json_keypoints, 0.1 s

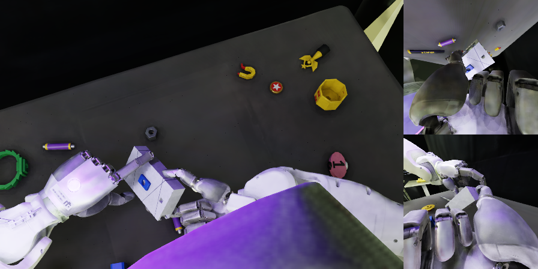R 356 42 135, 62 72 30, 44 -64 63, 67, tips -37 -57 204, -36 -137 202, -14 -76 99, 6 -79 90, 22 -88 79. L 413 78 121, 25 -60 -76, 42 -64 64, 82, tips -56 52 198, -55 147 199, -18 73 100, 1 74 93, 22 80 85. Camera 187 29 789, 35 -14 -93, -37 -93 0
{"right": {"points": [281.8, -45.0, 98.9, 337.2, 69.8, 107.0, 375.7, 14.1, 162.3], "thumb": [-37.1, -57.2, 204.4], "index": [-36.2, -137.1, 202.3], "middle": [-13.6, -76.4, 99.5], "ring": [5.9, -79.0, 90.2], "little": [22.2, -87.8, 79.2]}, "left": {"points": [383.2, 149.8, 212.9, 434.4, 45.5, 153.7, 391.2, 110.9, 88.8], "thumb": [-55.8, 51.9, 198.0], "index": [-54.7, 147.4, 198.6], "middle": [-18.3, 73.3, 99.9], "ring": [1.0, 74.1, 93.1], "little": [21.6, 80.3, 85.3]}}

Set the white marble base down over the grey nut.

{"right": {"points": [281.8, -45.0, 98.7, 346.5, 56.3, 120.4, 366.3, 27.6, 148.8], "thumb": [-37.1, -57.0, 204.4], "index": [-36.1, -136.8, 202.3]}, "left": {"points": [383.1, 148.1, 209.6, 435.0, 42.9, 151.5, 390.7, 109.9, 84.6], "thumb": [-55.7, 52.2, 198.1], "index": [-54.5, 146.9, 198.7]}}
